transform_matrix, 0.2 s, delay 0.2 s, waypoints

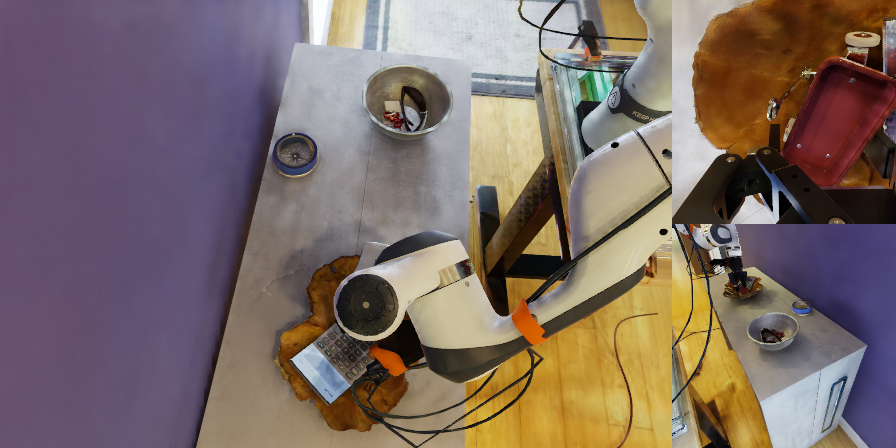R 474 390 51, -10 -31 -94, 80 54 -26, 63. Camera 531 664 899, 3 -45 -89, -100 -8 0
matrix: -0.593 0.799 -0.101 0.474 0.782 0.540 -0.312 0.390 -0.194 -0.264 -0.945 0.051; gripper: 0.063

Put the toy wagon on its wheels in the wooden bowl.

matrix: -0.589 0.801 -0.107 0.471 0.786 0.538 -0.304 0.388 -0.186 -0.263 -0.947 0.052; gripper: 0.061
